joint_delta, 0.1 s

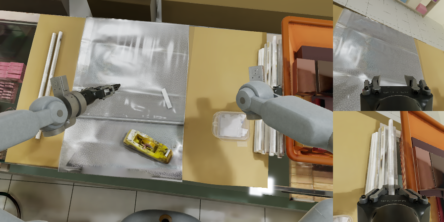R joints -131 -56 68 99 142 -23 59, 586 -342 99, 46 -43 -78, -1 -88 48, 13. L joints 105 37 -35 -115 -150 -3 -2, 533 223 132, 63 -37 -68, -1 -88 47, 60. Camera 103 -9 1155, 33 3 -94, 10 -100 0

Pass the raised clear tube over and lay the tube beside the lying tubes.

R500500500500500500500487 L507506449468448503505501
